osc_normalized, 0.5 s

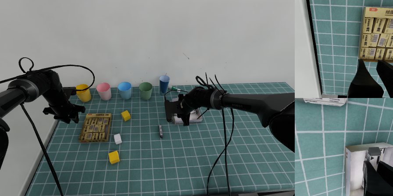R 398 -123 62, 34 2 -94, 94 6 34, 15. L 336 352 122, 1 1 -100, 4 -100 -1, 28. Camera 25 49 603, 66 -3 -75, -3 -100 1

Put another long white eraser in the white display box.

[0.026, -0.089, -0.040, 0.000, 0.000, 0.000, 1.00, 0.000, 0.000, 0.000, 0.000, 0.000, 0.000, 0.45]
